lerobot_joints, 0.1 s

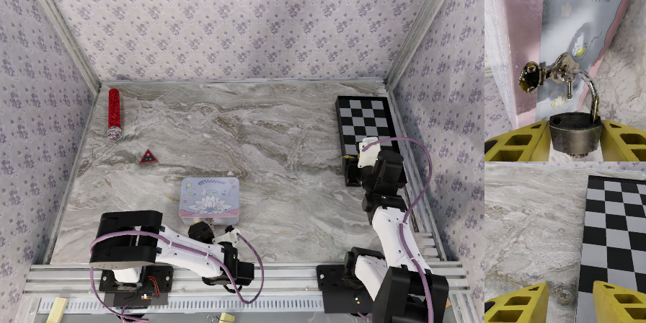R joints -11 54 24 -1 -14 -9, 313 -326 135, 86 7 -50, 10 -99 2, 30. L joints -93 100 46 -64 -48 -36, 120 129 47, 75 29 -59, -54 -24 -81, 31. Camera -175 0 952, 51 1 -86, 0 -100 -1
{"right_j1.pos": -11.4, "right_j2.pos": 54.2, "right_j3.pos": 24.4, "right_j4.pos": -1.0, "right_j5.pos": -14.2, "right_j6.pos": -9.4, "right_grip.pos": 32, "left_j1.pos": -93.3, "left_j2.pos": 99.8, "left_j3.pos": 46.4, "left_j4.pos": -64.2, "left_j5.pos": -47.8, "left_j6.pos": -36.3, "left_grip.pos": 34}

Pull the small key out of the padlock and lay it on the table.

{"right_j1.pos": -10.6, "right_j2.pos": 53.7, "right_j3.pos": 24.5, "right_j4.pos": -0.4, "right_j5.pos": -17.9, "right_j6.pos": -9.3, "right_grip.pos": 32, "left_j1.pos": -95.6, "left_j2.pos": 99.9, "left_j3.pos": 42.3, "left_j4.pos": -61.7, "left_j5.pos": -56.5, "left_j6.pos": -33.0, "left_grip.pos": 0}
